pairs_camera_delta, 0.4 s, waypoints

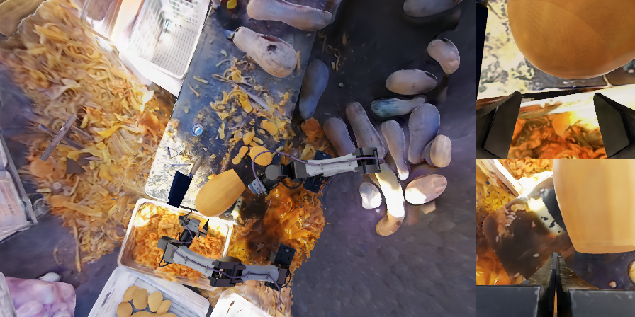R 69 145 1165, -73 54 41, -55 -83 12, 0. L -186 278 1238, 38 -75 54, 91 40 -7, 87. Camera 1307, 0 -13 -99

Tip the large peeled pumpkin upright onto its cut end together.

R: position x=-8 y=+9 z=+36 rotation rx=+0.0 ry=+0.3 rz=+1.1 | L: position x=+0 y=-1 z=+0 rotation rx=+0.0 ry=-0.1 rz=+0.1
